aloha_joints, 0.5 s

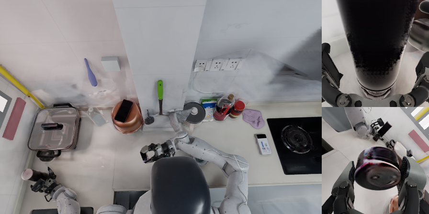R joints -27 -62 12 -90 -86 -34 -40, 301 134 266, -34 94 0, 72 26 64, 68. L joints 98 -48 -97 -45 21 7 40, 248 827 70, 57 82 1, 82 -57 1, 120. Camera 76 33 1307, 46 -1 -89, -4 -100 -1
[1.710, -0.837, -1.698, -0.789, 0.364, 0.119, 0.695, 1.00, -0.469, -1.077, 0.215, -1.563, -1.507, -0.586, -0.702, 0.56]

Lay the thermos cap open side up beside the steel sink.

[2.147, -0.892, -1.864, -1.312, 0.305, 0.315, 0.708, 1.00, -0.469, -1.077, 0.215, -1.563, -1.507, -0.586, -0.702, 0.22]
